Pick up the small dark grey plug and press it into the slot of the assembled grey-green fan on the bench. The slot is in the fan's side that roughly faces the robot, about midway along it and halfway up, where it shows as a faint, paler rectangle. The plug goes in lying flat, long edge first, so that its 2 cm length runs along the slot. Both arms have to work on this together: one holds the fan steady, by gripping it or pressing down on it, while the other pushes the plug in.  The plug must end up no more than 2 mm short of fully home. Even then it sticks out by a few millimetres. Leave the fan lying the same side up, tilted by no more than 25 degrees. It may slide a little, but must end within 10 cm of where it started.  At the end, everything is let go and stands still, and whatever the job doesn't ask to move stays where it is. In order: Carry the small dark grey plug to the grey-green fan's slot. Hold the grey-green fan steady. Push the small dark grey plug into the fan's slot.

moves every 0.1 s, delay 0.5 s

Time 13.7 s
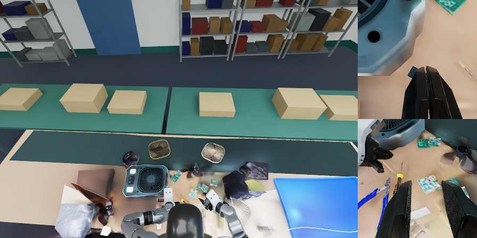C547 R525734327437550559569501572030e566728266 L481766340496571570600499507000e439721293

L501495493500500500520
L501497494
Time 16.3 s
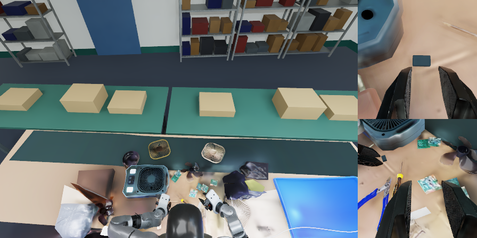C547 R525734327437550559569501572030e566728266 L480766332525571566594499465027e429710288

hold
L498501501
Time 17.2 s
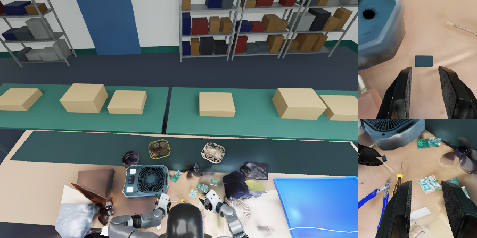C547 R525734327437550559569501572030e566728266 L480767332525571566594500465027e429710288

L500502502
hold
L500500500500500500473
L500500500500500500473
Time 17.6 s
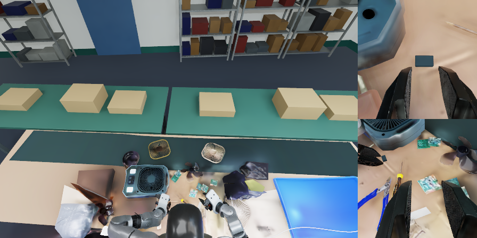C547 R525734327437550559569501572030e566728266 L479767332525571566594500465027e429710288

L500500500500500500482
L500500500500500500482
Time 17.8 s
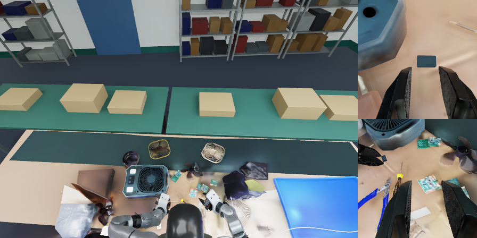C547 R525734327437550559569501572030e566728266 L479768333524571566594500465027e429710289

L501500500500500500482
hold
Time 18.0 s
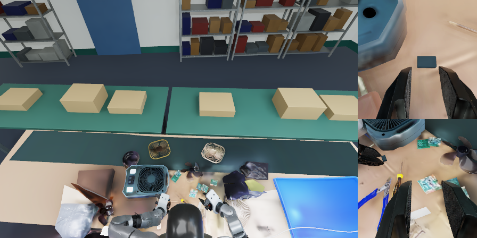C547 R525734327437550559569501572030e566728266 L479768333524571566594500466023e429710289

hold
hold
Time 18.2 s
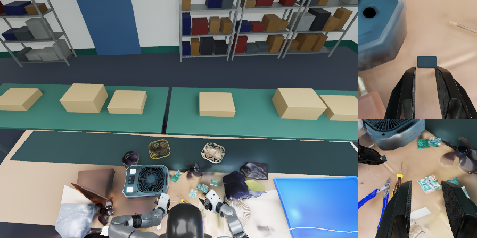C547 R525734327437550559569501572030e566728266 L479768333524571566594500466018e429710289

hold
R486503505499497498470 L500494498
R472506509497493496470 L500487495500499500490
R473509508495493496483 L501486495
R473516506492493495500 L499485495500496499490
R470516507493493494500 L497485493500494499490
R473513507494494495500 L496487494500494499490
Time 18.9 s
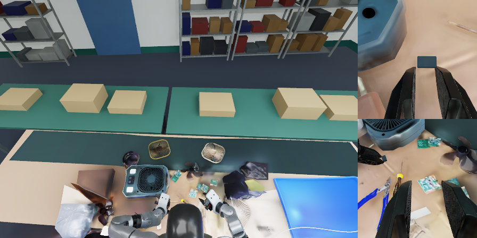C547 R524734328437550559569500573024e566728267 L479768333524571566594500465018e429710289

R473515508494494494500e490492528 L485490491500492499490
R471516510494493493500e488490530 L472491489500491499490
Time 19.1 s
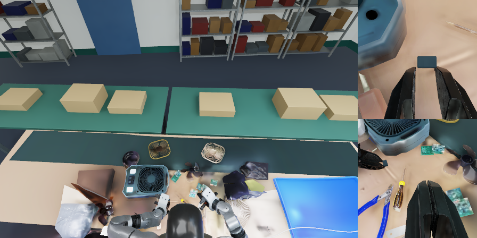C547 R518733330435551556565499576000e564728273 L479766332524571566594500465018e429709288

R472513506494492495500 L473492490500492499490
R471513507495492495500 L474493494501493498490
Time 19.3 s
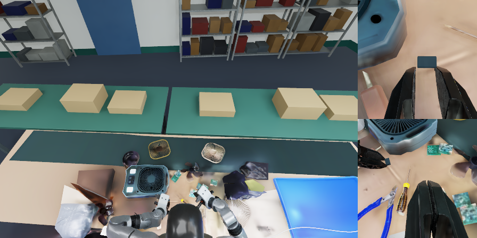C547 R513735331433554552561500579000e562728279 L479763331523571566594500467018e428708288

R468512509496492495500 L472495496501492498490
R472509510497494495500 L471496497501493499490
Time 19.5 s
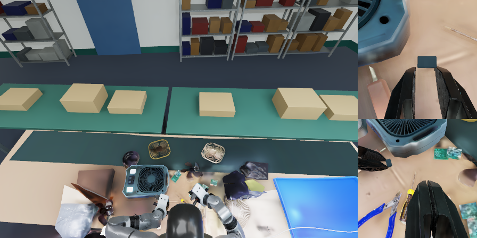C547 R508736333433557548558500581000e560728285 L478761330521571567596500471018e427707287

R473511511497494494500 L472499498501493498490
R471511513497494494500 L466503498501492499490
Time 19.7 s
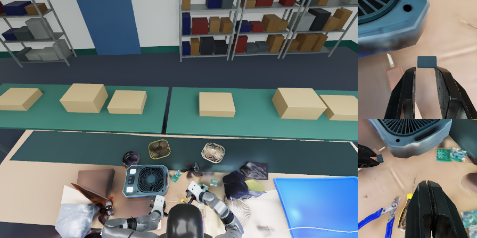C547 R503738336434561544554499584000e558726290 L471761328515572567597501477018e425704284

R474509512498494495500 L468504498500492500490
R475510511498495495500 L469505499500492500490
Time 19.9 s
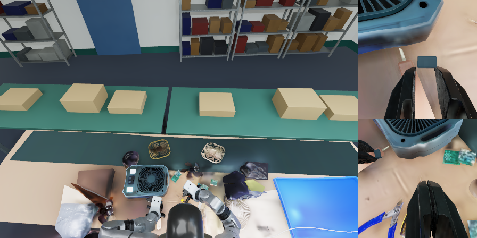C547 R496740337432564537548501588000e554724295 L465760327512572568598501483018e423700281

R477509511499494495500 L472506498499492500490
R476507511499494496500 L470507497499492500490
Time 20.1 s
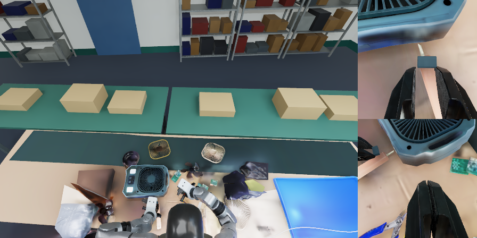C547 R493741338433566534546501589000e551723298 L462759327511572569599500485018e423697279

R483506509499496497500 L476506497499493500490
R488506509500497497500 L482505499500494501490
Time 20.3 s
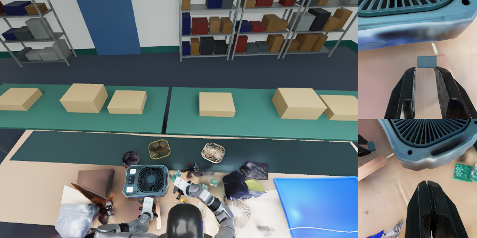C547 R487743340434569530542501591000e548721302 L456759327508571570599500489018e422695278

R488505507500497498500 L488504500499495501490
R489504507501497498500 L492504500499495501490
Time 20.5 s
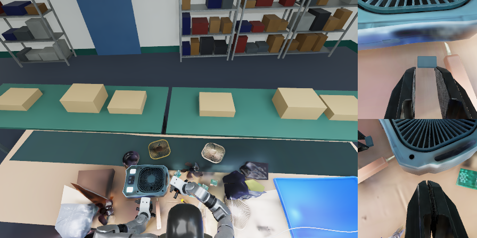C547 R483745342435571527539501592000e544719304 L452760327506571570600499492018e422694277

R491502506501497498500 L493503500499496501490
R494500506 L495502500500497501490
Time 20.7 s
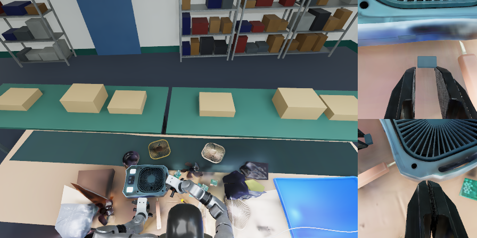C547 R479747344436573523535501594000e540716307 L447761327503571570600499497018e422693276

R495499505 L494501502
R495499505 L496501504
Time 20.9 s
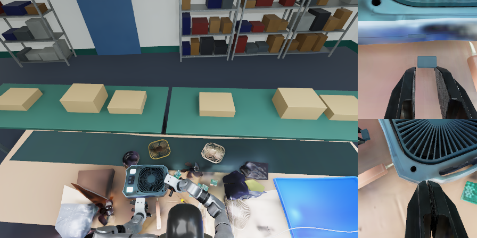C547 R477748344436574521533502594000e539715308 L446762327502571571600499499018e422693276

R495499505 L495501505
R495499505 L496501505
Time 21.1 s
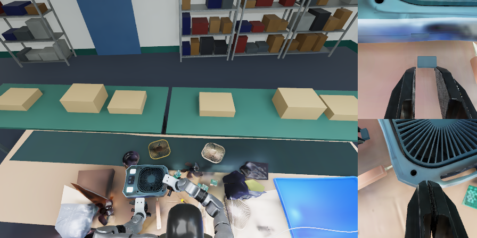C547 R476749345437575520532502595000e537714308 L445762327501571570600498501018e422694276

R495499505 L495501505
R496497504 L496501503
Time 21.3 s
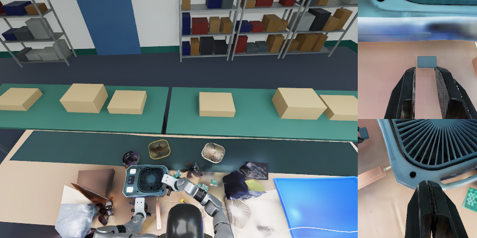C547 R475750345438576519530501595000e536713309 L445762327500571570600499502018e422694276

R497496504 L497501501
R498495504 L497501500
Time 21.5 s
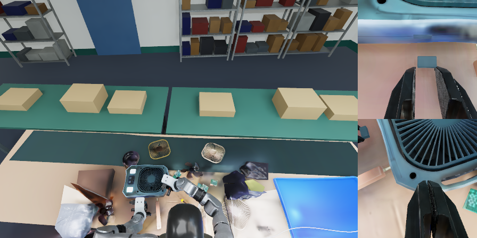C547 R474751345438576519530502595000e535714309 L445762328499571570600499502018e422694277

R498495503 L497500500
R498495503 L497500500
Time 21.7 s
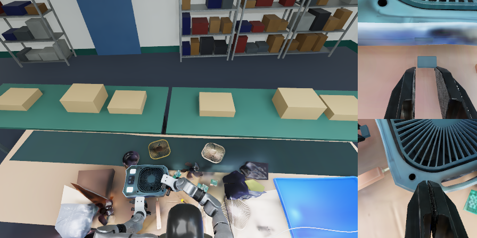C547 R474752345438576519530502595000e534714309 L445763329499571570600499503018e422695277

R498494503 L496500500
R498495503 L497500500
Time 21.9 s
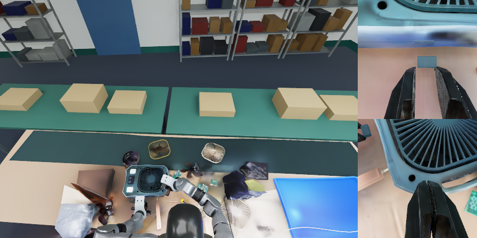C547 R474752346438576519530502595000e534714309 L445763330499571570600499503018e422695277

R499497502 L497500500
L498500500
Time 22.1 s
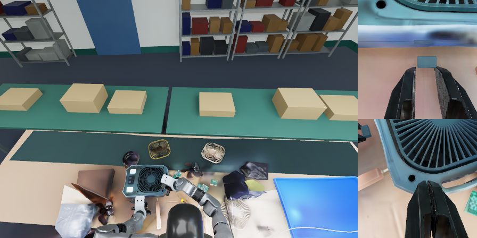C547 R474752346438576519531502595000e534714309 L445763330499571570600499503018e422695277

hold
hold
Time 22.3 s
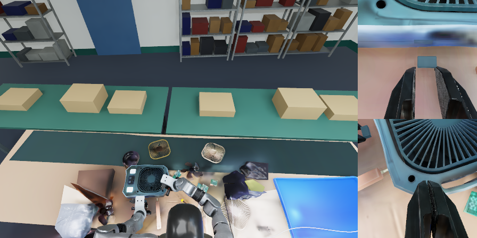C547 R473752346438576519530501595000e534713309 L445763330499571570600499503018e422695277

hold
R499505500 L499498500
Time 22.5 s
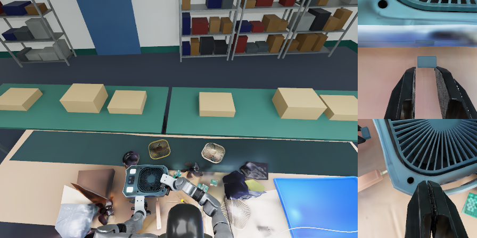C547 R473751346437576520530500595000e534713309 L444763330498571570600499503018e422695277

R498510500 L500497501
R497513499 L500497501499499500490
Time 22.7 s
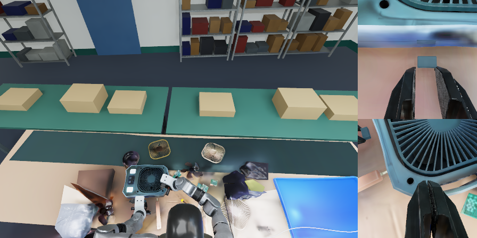C547 R473751346437575520530500595000e534713309 L444763330498571570600500503018e422695277

R499512498 L503498501
R501510499 L502499502
R501509498 L501499504
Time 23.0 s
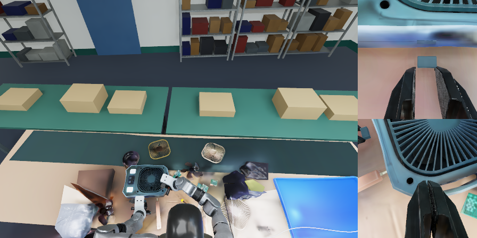C547 R473751347437575520530500595000e534713309 L444763330498571570600500503018e422695277

R502509498 L501499506
R502508498 L500500506
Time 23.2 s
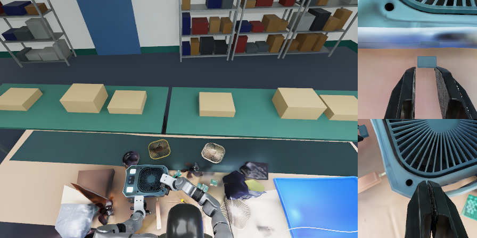C547 R473752347437575520530500595000e533713309 L443762330497571570600500504018e422694277

R502508498 L501501505
R503508498 L502501505
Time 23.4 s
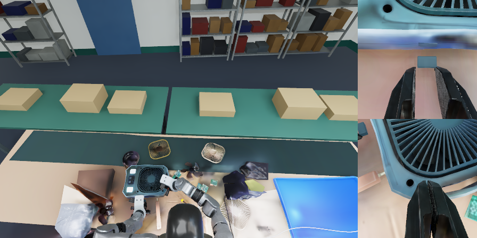C547 R472754347437575520530500595000e533714308 L444762330497572570600500504018e422694277

R503508498 L502500504
R503508497 L501500503
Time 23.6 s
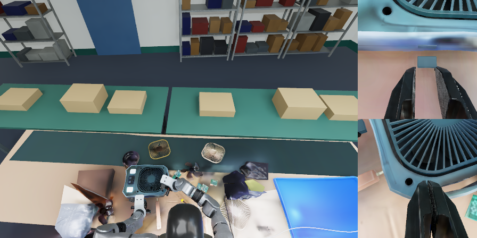C547 R472755347437575520530500595000e533714308 L444762331497572570600500504018e422694278

R504508497 L502500501
R504508497498500498500 L502500501
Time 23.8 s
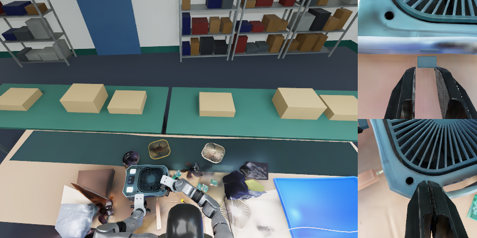C547 R472755346437575520530500595000e533715308 L443762332496572570600500505018e422694278

R504508496498500498500 L502500501
R504508497498501498500 L502500501
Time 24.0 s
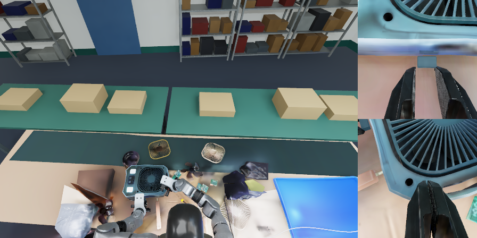C547 R472755347436574520530500595000e533715308 L443762333496572570600500505018e422694278

R504508497498501498500 L502500501
R504508497498501498500
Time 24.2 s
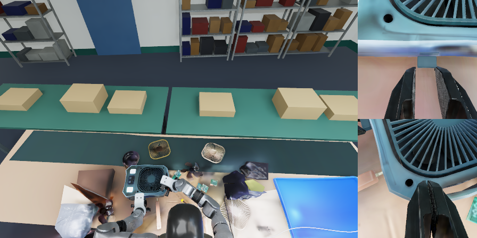C547 R472755347436574520530499596000e533715307 L443762333496572569600500505018e422694278

R504507496498500498500
R504507496498500498500
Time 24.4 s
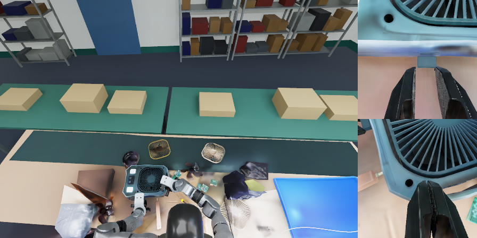C547 R472755347435574520529499596000e533715307 L443762333496572569600500505018e422694278

R503507496498500498500
R504507497498501498500
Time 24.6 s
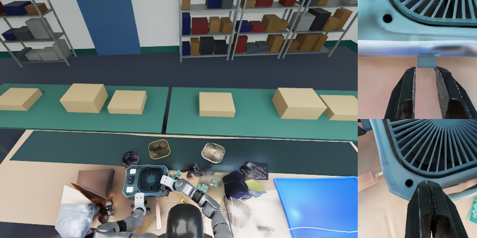C547 R472755347435574520529499596000e533715307 L443762333497572570600500505018e422694278

R504507497498501498500
R503507497498501498500
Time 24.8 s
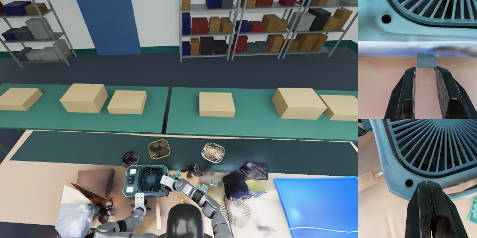C547 R472755347435574520529499596000e533715307 L444762333497572570600500504018e422695278

R503507496498500498500
R504507497498500498500 L500500501
R504507497498500498500 L501500501
R504507497498501498500 L500500502
R504507497498501498500 L500500502
R504507497498501498500 L499500504
R503507496498501498500 L500500504
R503507496498500498500 L500500505
R503507497498500498500 L500499506
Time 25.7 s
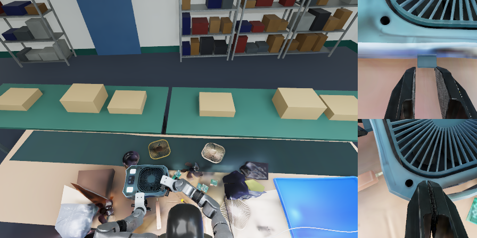C547 R472755347435573520529499596000e533715307 L444762333497572570600500504018e422695278

R503506497 L500499505
R505507498498501498500 L500499504
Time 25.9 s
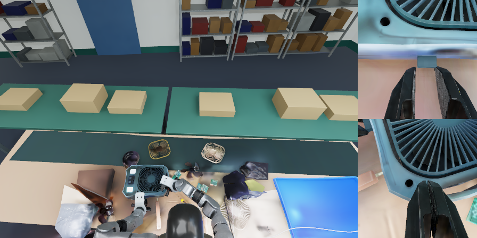C547 R472755347435573520529499596000e533715307 L444762334497572570600500504018e422695279

R505507497498501498500 L500499502
R503507497498501498500 L500499502
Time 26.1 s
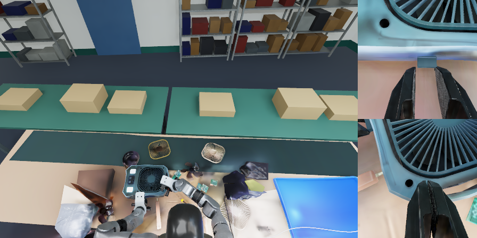C547 R472755347435573520529499596000e533715307 L444762334497572569600500504018e422695279

R503507496498501498500 L501499502
R504507497498501498500 L501499502
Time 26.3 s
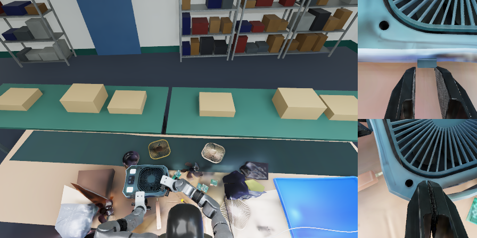C547 R472755347435573520529499596000e533715307 L444762335497572569600500504018e422695279

R504507497 L501499502
R503506497 L501499502
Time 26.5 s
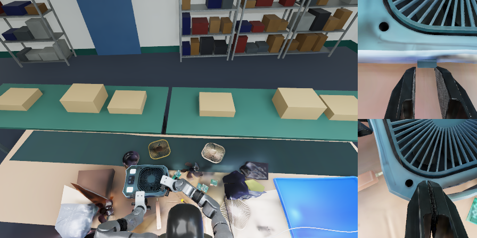C547 R472755347435573520529499596000e533715307 L444762335497572569600500504018e422695279

R503506497 L501499502
R504507497 L501499502
R504506497 L501499502
R503506497 L501499502
R503506497 L501499502
R503506497 L501499502
R504508497 L501499501501500500514
R505510497 L501499501501500500509
R505510496 L501499499501500500507
R505511496497501498500 L501499497
R505510496497501498500 L501499495
R505510496497501497500 L501500493
R505510496497501497500 L500501491
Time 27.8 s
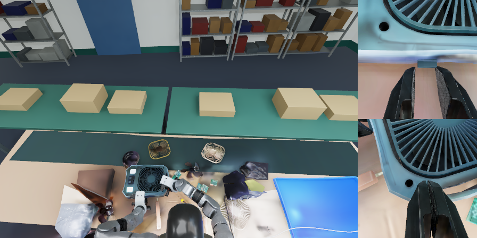C547 R472755347435573520529499596000e533715307 L443762335496572569600500505027e422695279

R506510497497501497500 L500501493
R505509497498501498500 L499501495
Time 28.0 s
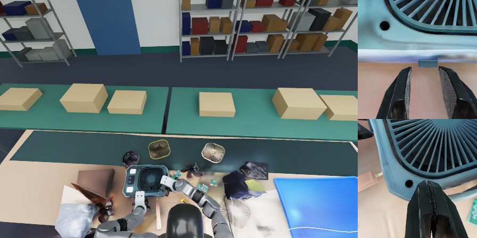C547 R472755347434573521529499596000e533715307 L444762335497572569600500505027e422695279

R505508497498501498500 L499501496
R505509497498501497500 L499501496
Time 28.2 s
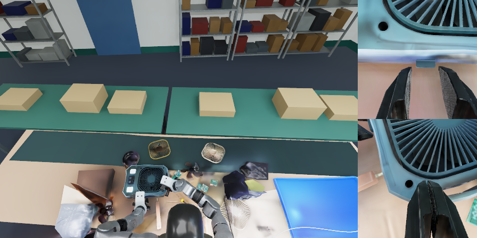C547 R472755347434573521529499596000e533715307 L444762335497571570600499505027e422695279

R506510496497501497500 L499501496
R506510496497501497500 L499501496
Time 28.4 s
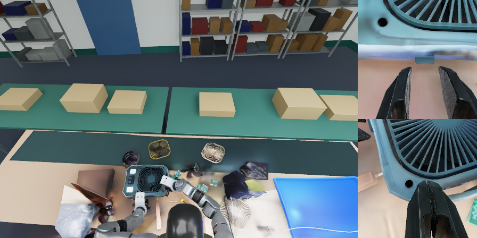C547 R472755347434573521529499596000e533715307 L444762334497571570600499505027e422695279

R505509496497501497500 L499501497
R506510497497501497500
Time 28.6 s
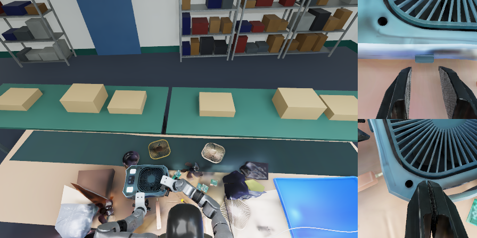C547 R472755347434573520529499596000e533715307 L444762334497571570600499505027e422695279

R506510497497501497500
R505509496498501497500
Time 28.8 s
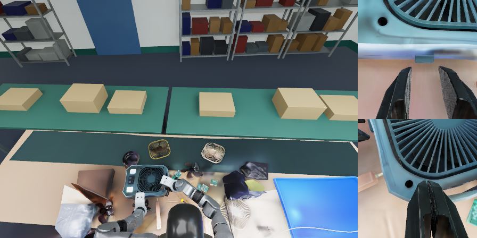C547 R472755347434572520529499596000e534716307 L444762334497571570600499505027e422695279

R505508497498501497500
R505509497498501497500
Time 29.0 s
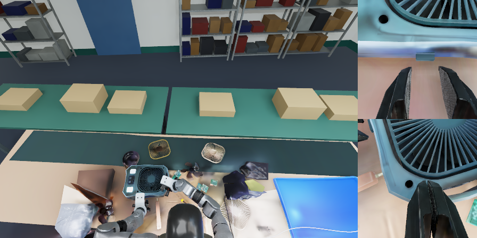C547 R472755347434572520529499596000e534716307 L444762333497572570600500505027e422695278

R506510497497501497500
R506509497497501497500
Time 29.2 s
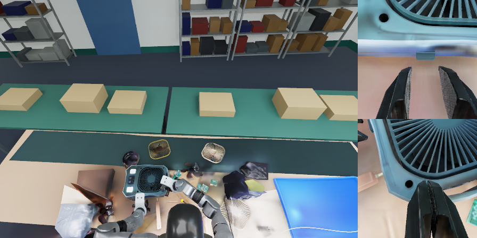C547 R472755347434572520529499596000e534716307 L444762333497572570600500505027e422695278

R506509497498501497500
R505508497498501497500
R505509497498501497500 L500500500500500500481
R506509497497501497500 L500500500500500500481
R506509497497501497500 L500500500500500500489
R506509497498501497500
R505509497498501497500
R505509497498501497500
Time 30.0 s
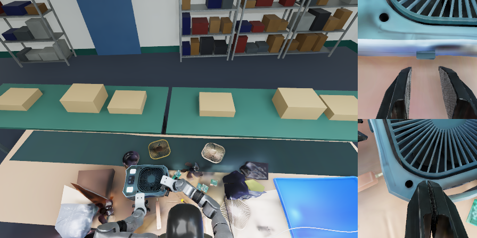C547 R472755347434572520529499596000e534716307 L444762333497572570600500505023e422695278

R506509497497501497500
R506509497497501497500 L500500502
